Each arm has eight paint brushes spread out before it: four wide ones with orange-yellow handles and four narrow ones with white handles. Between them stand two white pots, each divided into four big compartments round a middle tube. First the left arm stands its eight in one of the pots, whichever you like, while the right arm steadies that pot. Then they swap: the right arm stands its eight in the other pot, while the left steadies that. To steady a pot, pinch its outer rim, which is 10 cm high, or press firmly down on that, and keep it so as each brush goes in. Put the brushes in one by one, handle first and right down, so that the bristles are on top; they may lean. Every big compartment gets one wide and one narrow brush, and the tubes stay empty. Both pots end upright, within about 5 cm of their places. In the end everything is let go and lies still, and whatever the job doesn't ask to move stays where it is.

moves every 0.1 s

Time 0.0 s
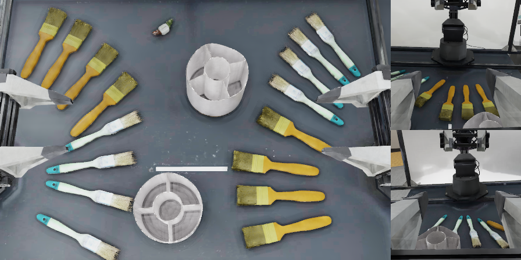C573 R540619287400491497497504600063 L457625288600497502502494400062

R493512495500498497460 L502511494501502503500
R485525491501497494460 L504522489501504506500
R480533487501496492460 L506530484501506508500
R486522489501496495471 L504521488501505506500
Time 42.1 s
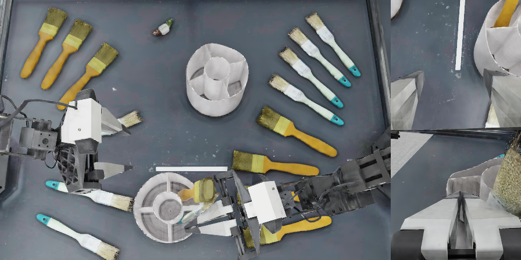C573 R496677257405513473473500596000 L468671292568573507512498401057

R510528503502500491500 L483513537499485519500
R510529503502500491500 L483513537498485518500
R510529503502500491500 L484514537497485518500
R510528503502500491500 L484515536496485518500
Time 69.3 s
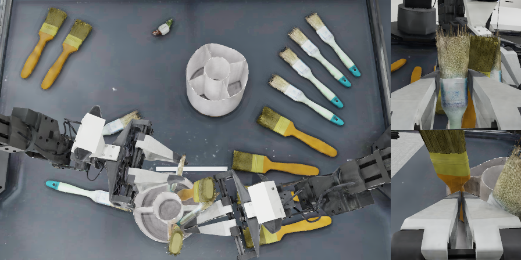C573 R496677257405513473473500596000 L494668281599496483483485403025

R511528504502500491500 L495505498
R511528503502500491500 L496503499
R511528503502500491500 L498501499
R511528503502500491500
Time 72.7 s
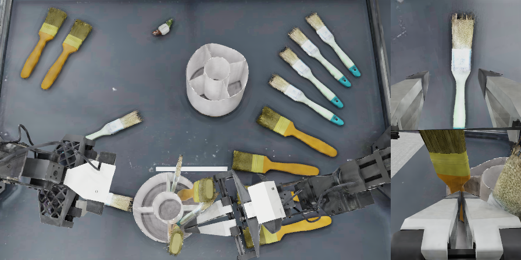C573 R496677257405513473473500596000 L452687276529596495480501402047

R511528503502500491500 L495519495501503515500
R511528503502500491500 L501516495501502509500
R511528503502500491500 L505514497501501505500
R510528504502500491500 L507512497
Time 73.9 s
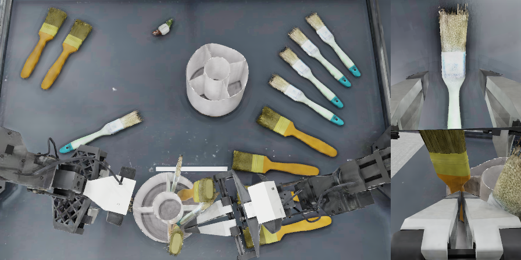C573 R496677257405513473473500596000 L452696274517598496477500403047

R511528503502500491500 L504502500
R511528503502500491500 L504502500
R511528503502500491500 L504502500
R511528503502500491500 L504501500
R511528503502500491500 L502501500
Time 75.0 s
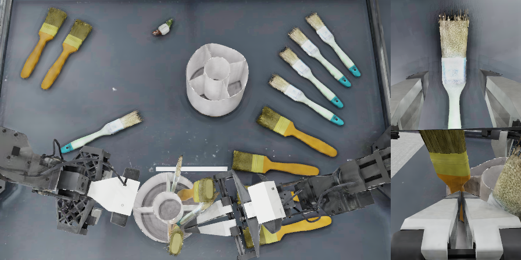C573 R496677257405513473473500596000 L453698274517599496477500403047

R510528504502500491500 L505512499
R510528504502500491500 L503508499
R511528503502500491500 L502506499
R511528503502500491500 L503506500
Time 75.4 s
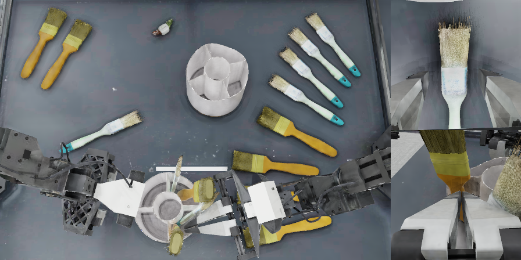C573 R496677257405513473473500596000 L455701274516599496477499403047

R511528503502500491500 L503507499
R511528503502500491500 L503508499
R511528503502500491500 L503508499
R511528503502500491500 L502506499
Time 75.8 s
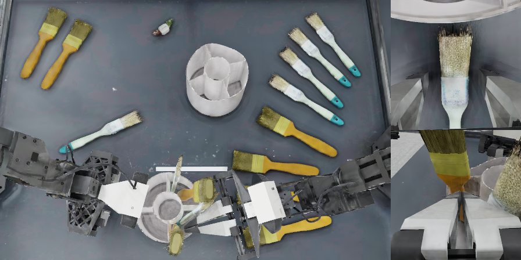C573 R496677257405513473473500596000 L456704273516599496477499403047

R511528503502500491500 L501503500
R511528503502500491500
R511528503502500491500
R511528503502500491500
R511528503502500491500
R511528503502500491500
R511528503502500491500
R511528503502500491500
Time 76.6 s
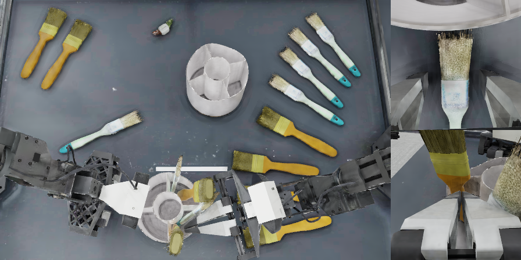C573 R496677257405513473473500596000 L456704273516599496477499403047

R511528503502500491500 L500500500500500500460
R510528504502500491500 L500500500500500500460
R510528504502500491500 L499500500500500500466
R511528503502500491500 L498500500500500500475
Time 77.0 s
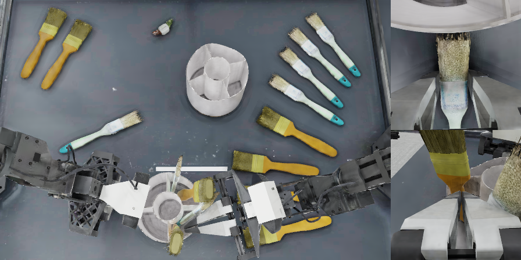C573 R496677257405513473473500596000 L456704273516599496477499403025

R511528503502500491500 L498500500500500500475
R511528503502500491500 L498500500500500501475
R511528503502500491500 L497477498498501494490
R510528504502500491500 L497454497497502486490
R510528504502500491500 L495443495496504480490
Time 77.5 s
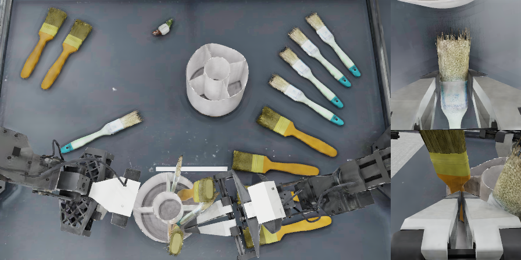C573 R496677257405513473473500596000 L456695273526596493476500403025

R511528503502500491500 L493446492495505478490
R511528503502500491500 L491451491495506478490
R511528503502500491500 L492453491495506477490
R511528503502500491500 L492454490495506477490
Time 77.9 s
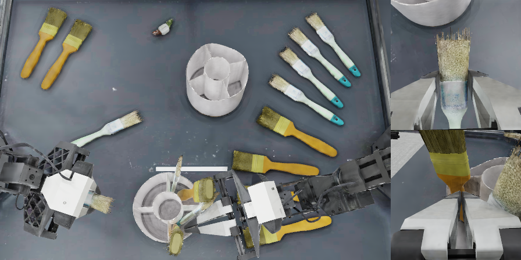C573 R496677257405513473473500596000 L453677270550585485469502405025

R510528504502500491500 L493454490495506478490
R510528504502500491500 L495455489495506478490
R511528503502500491500 L497456488495506478490
R511528503502500491500 L500457486495506478490
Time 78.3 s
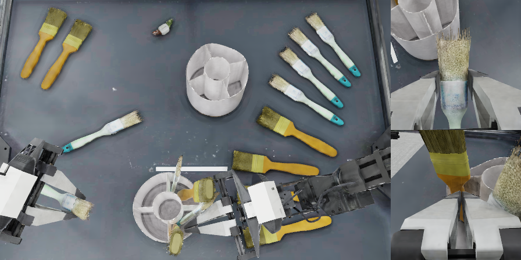C573 R496677257405513473473500596000 L451661266570567476463506407025

R511528503502500491500 L503457484495507478490
R511528503502500491500 L508459483496506478490
R510528504502500491500 L512461482496506478490
R510528504502500491500 L520468482496504477490
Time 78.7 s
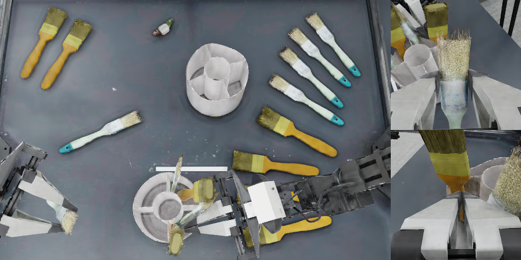C573 R496677257405513473473500596000 L454646260584544467459512410025

R511528503502500491500 L526474483496502477490
R511528503502500491500 L533484486496498477490
R511528503502500491500 L537491488496495478490
R511528503502500491500 L539497491494492481490
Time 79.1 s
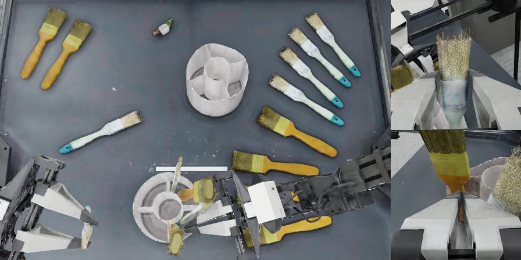C573 R496677257405513473473500596000 L465640255593517468465519408025

R511528503502500491500 L536501495494492484490
R511528503502500491500 L531501495496494486490
R511528503502500491500 L520497496497496491490
R510528504502500491500 L516495496496497492490
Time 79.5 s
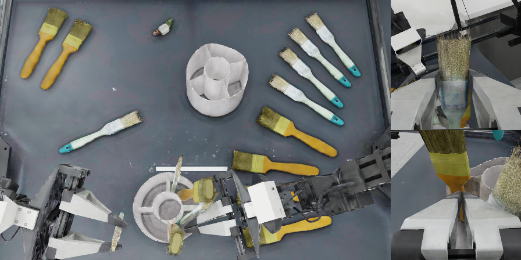C573 R496677257405513473473500596000 L474642254597503474474520406025

R511528503502500491500 L516496496496498492490
R511528503502500491500 L516496496496498492490
R511528503502500491500 L515496496497498493490
R511528503502500491500 L513496497497498495490
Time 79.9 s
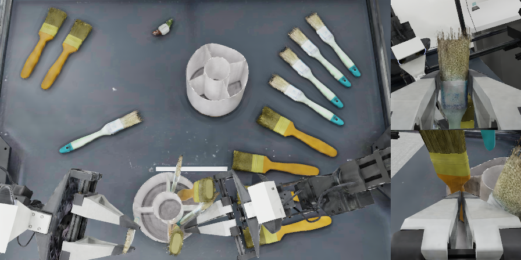C573 R496677257405513473473500596000 L478642253597496477478520404025

R511528503502500491500 L512496496497498495490
R511528503502500491500 L511496497497498495490
R511528503502500491500 L510496496497499495490
R511528503502500491500 L509496497497499496490
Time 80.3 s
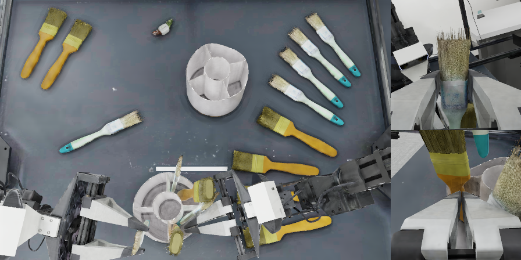C573 R496677257405513473473500596000 L482642253597491479481519404025

R511528503502500491500 L506496498498500497490
R511528503502500491500 L504496498
R510528504502500491500 L503497499
R511528503502500491500 L503496499
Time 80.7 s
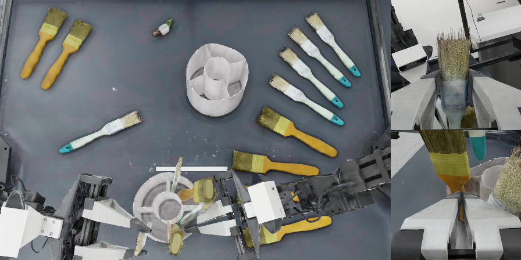C573 R496677257405513473473500596000 L482642252597490479481518404025

R511528503502500491500 L503496499
R511528503502500491500 L502496499
R511528503502500491500 L502496500
R511528503502500491500
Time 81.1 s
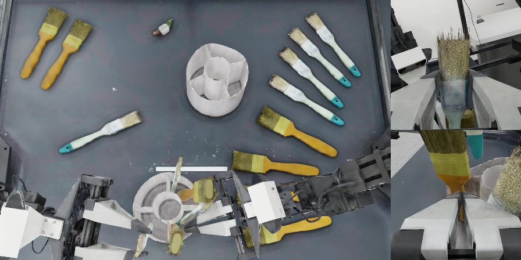C573 R496677257405513473473500596000 L483641252597489479481518403025

R511528503502500491500
R511528503502500491500
R511528503502500491500
R511528503502500491500
R511528503502500491500
R511528503502500491500
R511528503502500491500
R511528503502500491500 L501515500
R511528503502500491500 L502528500
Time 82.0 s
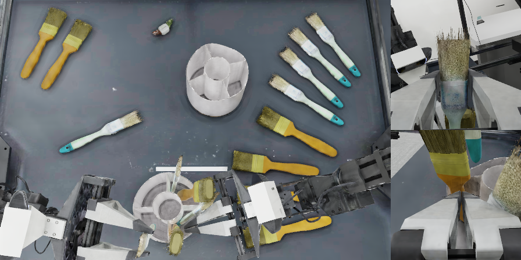C573 R496677257405513473473500596000 L483643252597488479481517403025

R511528503502500491500 L502537501
R511528503502500491500 L500541502
R510528504502500491500 L498529502
R511528503502500491500 L497526502
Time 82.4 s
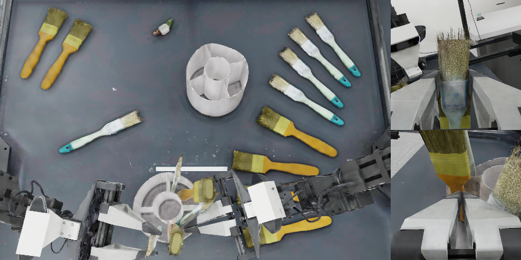C573 R496677257405513473473500596000 L485653252597487479481517403025

R511528503502500491500 L498525503
R511528503502500491500 L498527503
R511528503502500491500 L498518503
R511528503502500491500 L497514503
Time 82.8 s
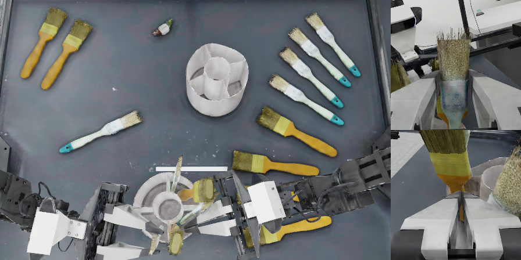C573 R496677257405513473473500596000 L485661252597488479481518403025

R511528503502500491500 L498513502
R511528503502500491500 L498512502
R511528503502500491500 L498510502
R511528503502500491500 L499508502
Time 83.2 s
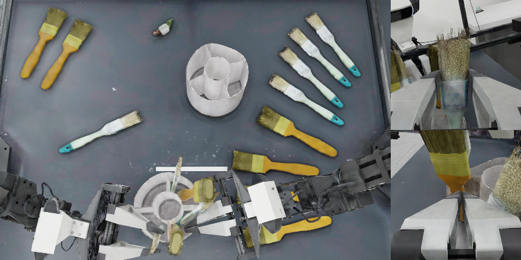C573 R496677257405513473473500596000 L485665253597488479481518403025

R511528503502500491500 L499508502
R511528503502500491500 L499508502
R510528504502500491500 L499508502
R511528503502500491500 L499504501
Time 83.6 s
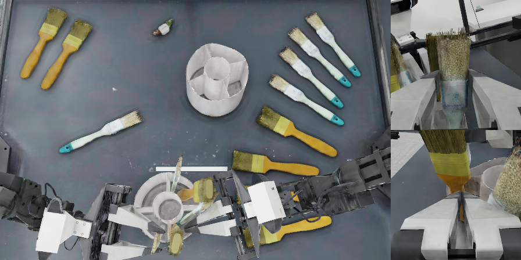C573 R496677257405513473473500596000 L485668253597488479481518403025

R511528503502500491500 L498502501
R511528503502500491500 L498500501
R511528503502500491500 L498500501
R511528503502500491500 L498499501
R511528503502500491500 L498499501
R511528503502500491500 L498499501
R511528503502500491500 L498499501
R511528503502500491500
R511528503502500491500
R511528503502500491500
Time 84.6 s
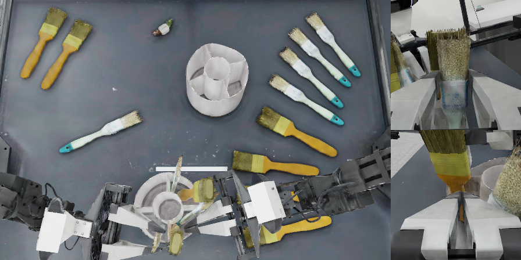C573 R496677257405513473473500596000 L485669253597488479481518403025

R511528503502500491500
R511528503502500491500
R511528503502500491500 L500498499
R511528503502500491500
R511528503502500491500
R511528503502500491500
R511528503502500491500 L500500500500499500514
R511528503502500491500 L500500501500499500510
R511528503502500491500 L500500499500500500508
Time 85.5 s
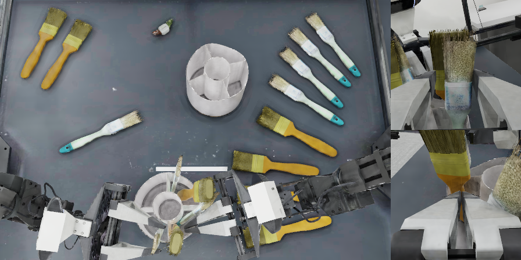C573 R496677257405513473473500596000 L485668254597488480482518403034

R511528503502500491500
R510528504502500491500
R511528503502500491500
R511528503502500491500 L486498503501500501500
R511528503502500491500 L472495506501501503500
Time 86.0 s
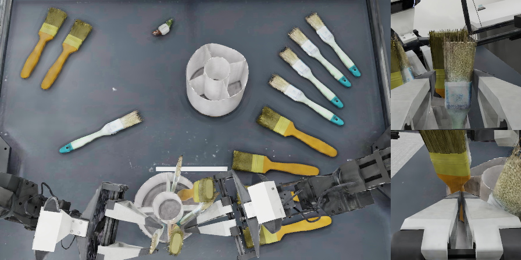C573 R496677257405513473473500596000 L482668254597489480482518403034

R511528503502500491500 L465491510503502510500
R511528503502500491500 L464489512505502516500
R511528503502500491500 L469497522506499520500
R511528503502500491500 L473505530505497522500
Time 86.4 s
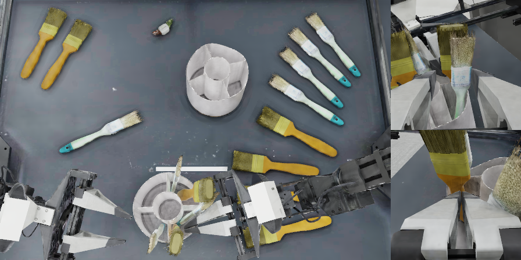C573 R496677257405513473473500596000 L470664258597507478477518404034

R511528503502500491500 L484508524504497516500
R511528503502500491500 L488511528503494515523
R511528503502500491500 L488514531502493517523
R511528503502500491500 L491512527502493513513
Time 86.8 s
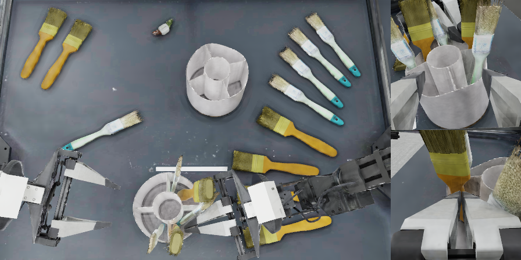C573 R496677257405513473473500596000 L465666268596525484480516403056

R511528503502500491500 L490512530501492514500
R510528504502500491500 L488513532500491517500
R511528503502500491500 L491511527500492513500
R511528503502500491500 L491512528499491514500
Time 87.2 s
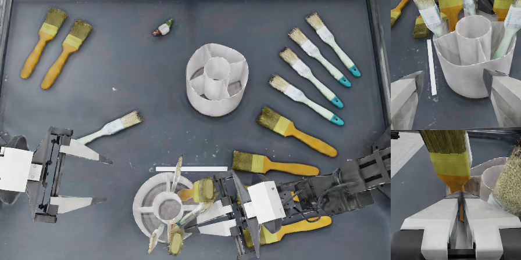C573 R496677257405513473473500596000 L461668278592539493487512402057

R511528503502500491500 L489513530498490517500
R511528503502500491500 L487514537497486519500
R511528503502500491500 L489510538496485518500
R511528503502500491500 L491509536495485517500
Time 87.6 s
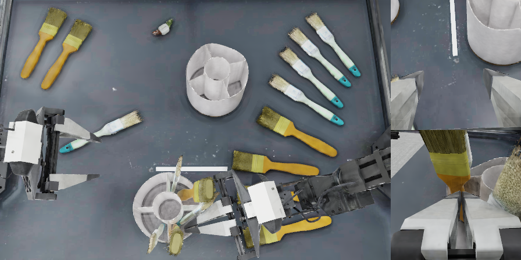C573 R496677257405513473473500596000 L455673289582558504500507400057

R511528503502500491500 L491508536494484516500
R511528503502500491500 L491508535494483516500
R511528503502500491500 L491506534494483515500
R511528503502500491500 L492506535496484515500
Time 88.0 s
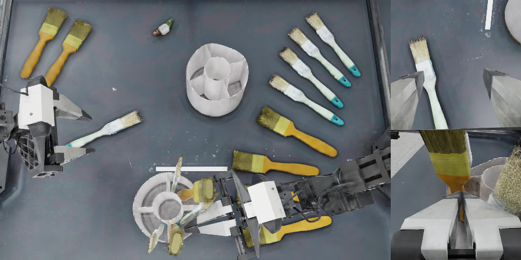C573 R496677257405513473473500596000 L450676301568572513519499402057

R511528503502500491500 L491507536495484516500
R511528503502500491500 L491508536493483515500
R511528503502500491500 L490508536492483515500
R511528503502500491500 L491507535491483514500
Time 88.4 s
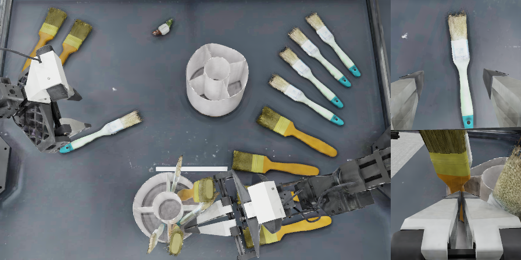C573 R496677257405513473473500596000 L445679312551584518539496408057

R511528503502500491500 L491508535491483514500
R511528503502500491500 L491508535491483513500
R511528503502500491500 L490508535490482513500
R511528503502500491500 L489508537490482513500
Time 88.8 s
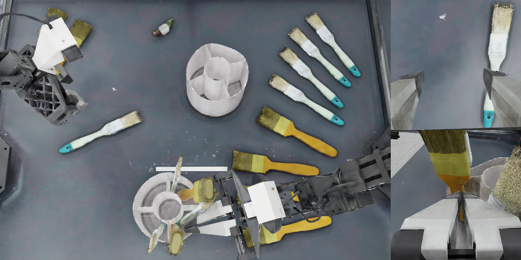C573 R496677257405513473473500596000 L441681321536591518555494417057

R511528503502500491500 L489508537490483513500
R511528503502500491500 L489508537489483513500
R511528503502500491500 L489508537489483513500
R511528503502500491500 L488508538488483512500
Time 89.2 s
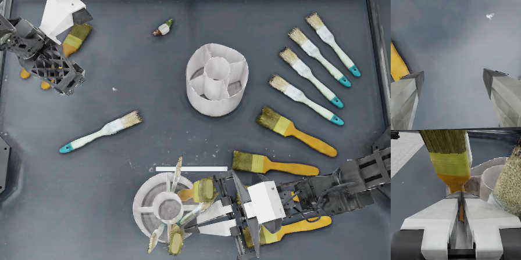C573 R496677257405513473473500596000 L436684333519598511571494430057

R511528503502500491500 L487509538488484512500
R511528503502500491500 L486509539487484512500
R511528503502500491500 L486510539487484512500
R511528503502500491500 L488511537488486511500
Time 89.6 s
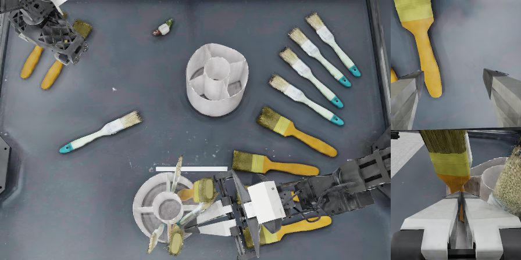C573 R496677257405513473473500596000 L430688346503600497585496448057

R511528503502500491500 L490512532490489509500
R511528503502500491500 L493511527492492507500
R511528503502500491500 L496508520495494505500
R511528503502500491500 L498509516497496503500
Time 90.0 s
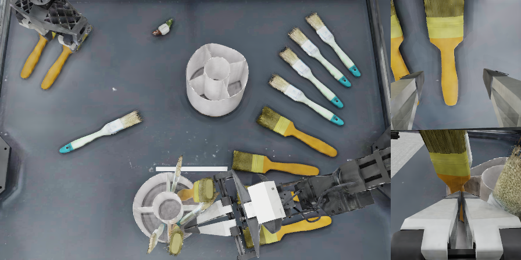C573 R496677257405513473473500596000 L428691354496599488589498455057

R511528503502500491500 L501510513498497501500
R511528503502500491500 L501510511
R511528503502500491500 L502509510
R511528503502500491500 L502508510
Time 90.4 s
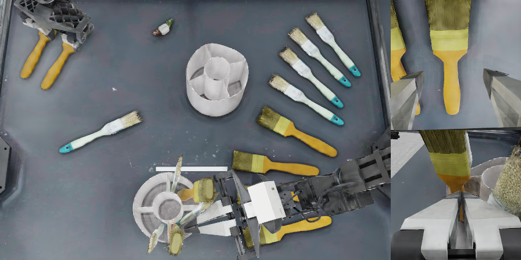C573 R496677257405513473473500596000 L428694356495599487590499456057

R511528503502500491500 L501508509
R511528503502500491500 L501508510500498501500
R511528503502500491500 L501506509
R511528503502500491500 L501504507
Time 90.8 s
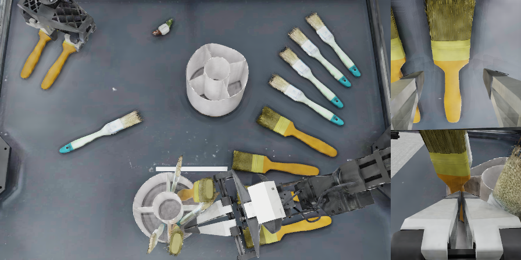C573 R496677257405513473473500596000 L429697357495599487590499457057

R511528503502500491500 L501501506
R511528503502500491500 L500501506
R511528503502500491500 L501500506
R511528503502500491500 L501500506
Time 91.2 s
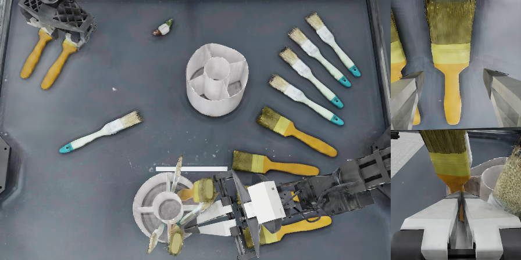C573 R496677257405513473473500596000 L429697358495599487590499457057

R511528503502500491500 L500500504
R511528503502500491500 L499501502
R511528503502500491500
R511528503502500491500
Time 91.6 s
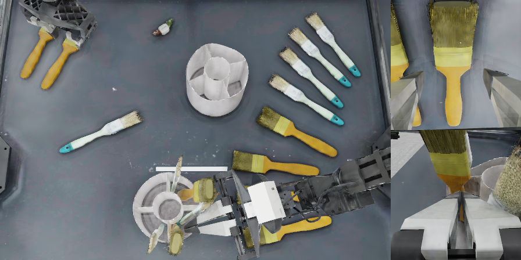C573 R496677257405513473473500596000 L429697358495599487591499458057

R511528503502500491500
R511528503502500491500
R510528504502500491500 L501507503
R511528503502500491500 L503514506
R511528503502500491500 L503516507
R511528503502500491500 L503515508
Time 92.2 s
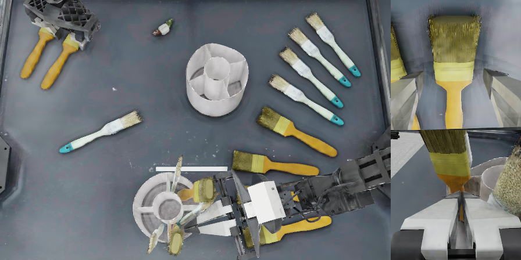C573 R496677257405513473473500596000 L429701360494599486591499458057

R511528503502500491500 L502511505
R511528503502500491500 L502508504
R510528504502500491500 L501504502500501500460
R511528503502500491500 L501502501500501500460
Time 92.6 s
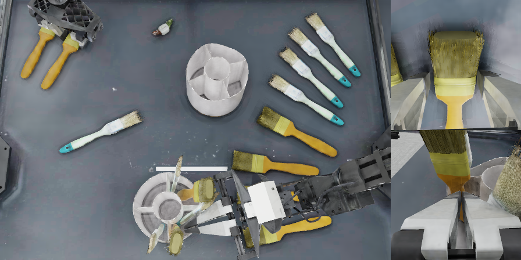C573 R496677257405513473473500596000 L430704361494599486591499458040

R511528503502500491500 L500501501500501500460
R511528503502500491500 L500500500500501500463
R511528503502500491500 L500500499500501500464
R511528503502500491500 L500500499500501500464
R511528503502500491500 L502481494506503498490
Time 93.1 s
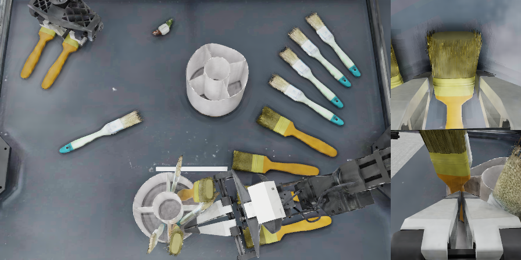C573 R496677257405513473473500596000 L430704361494599487591500458037

R511528503502500491500 L505461489512506496490
R511528503502500491500 L512455480516510493490
R511528503502500491500 L517461471517512491490
R511528503502500491500 L519470465517513491490
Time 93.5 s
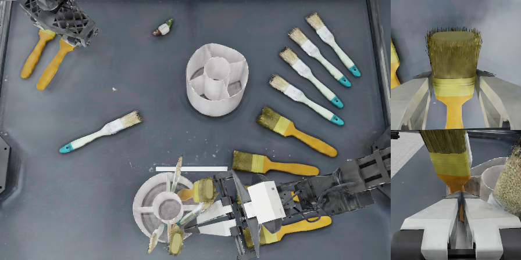C573 R496677257405513473473500596000 L433691355501600505585501448037

R510528504502500491500 L518474463517513490490
R511528503502500491500 L517475463515514489490
R511528503502500491500 L517477464514514488490
R511528503502500491500 L516477464514514488490
